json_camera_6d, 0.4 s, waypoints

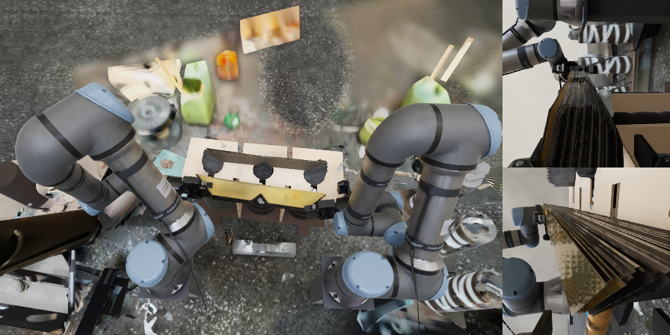R 195 165 1071, -97 16 18, 23 44 87, 88. L -145 85 1104, 99 11 2, -7 47 88, 79. Camera 1061, -1 -46 -89
{"right": {"position": [0.195, 0.165, 1.071], "rotation": [-0.063, -0.885, 0.462, 0.234, 0.437, 0.869], "gripper": 0.088}, "left": {"position": [-0.145, 0.085, 1.104], "rotation": [-0.083, 0.875, -0.476, -0.072, 0.471, 0.879], "gripper": 0.079}}

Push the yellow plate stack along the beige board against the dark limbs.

{"right": {"position": [0.184, 0.165, 1.047], "rotation": [-0.104, -0.881, 0.461, 0.235, 0.429, 0.872], "gripper": 0.088}, "left": {"position": [-0.143, 0.085, 1.101], "rotation": [-0.083, 0.872, -0.482, -0.066, 0.478, 0.876], "gripper": 0.039}}
